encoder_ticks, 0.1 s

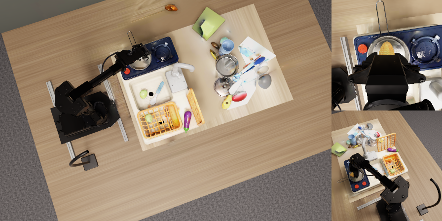R joints 22 -5 23 17 68 -67, 242 145 178, 0 27 -96, 99 -11 -3, 35. Camera 222 -209 1243, 5 11 -99, 95 -32 1
2302,1990,2305,2241,2826,1287,35

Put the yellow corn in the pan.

2308,2003,2326,2251,2799,1277,28
